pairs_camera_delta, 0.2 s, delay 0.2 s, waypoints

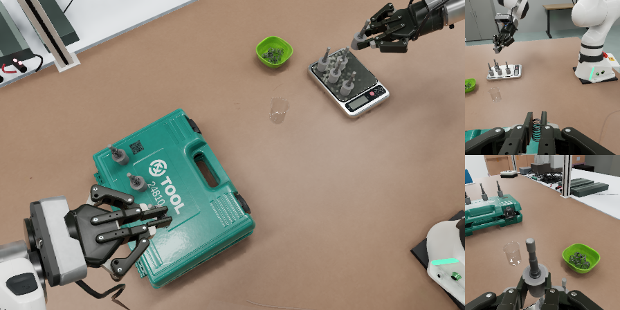R 310 -276 842, -89 26 37, -8 -90 43, 26. L -104 90 504, 81 -13 57, 41 83 -38, 14. Camera 810, 1 -43 -90

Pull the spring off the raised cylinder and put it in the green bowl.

R: position x=+26 y=+1 z=+3 rotation rx=-0.2 ry=-0.2 rz=+0.0 grip=-25 | L: position x=+0 y=+0 z=+0 rotation rx=-0.2 ry=-0.2 rz=+0.2 grip=-14
